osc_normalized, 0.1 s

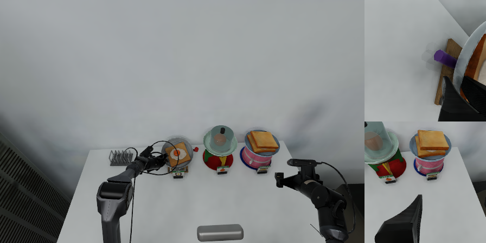R 261 -364 262, 70 -9 -70, -12 -99 1, 96. L 496 152 48, 51 -44 -74, 24 -76 61, 22. Camera -101 59 959, 70 -2 -71, -5 -100 -2

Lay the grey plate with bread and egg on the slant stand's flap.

[0.000, 0.000, 0.000, 0.000, 0.000, 0.000, -0.92, -0.004, 0.007, 0.012, -0.012, 0.004, 0.003, 0.55]
